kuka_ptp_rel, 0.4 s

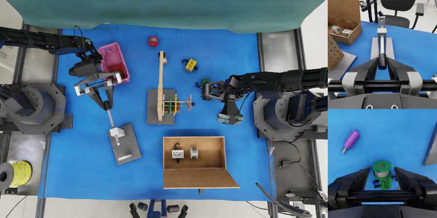R joints -14 -8 58 11 21 -114, 63 -200 30, 3 29 -96, 0 96 30, 56. L joints 41 10 45 -63 80 147, 2 180 113, -88 -32 -34, -34 94 0, 18. Camera -132 -15 771, 19 0 -98, 2 -100 1

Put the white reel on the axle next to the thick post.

R: PTP_REL {A1 3.88, A2 -10.81, A3 -0.30, A4 -6.60, A5 11.64, A6 19.43}
R: GRIP(56.0)
L: GRIP(14.3)
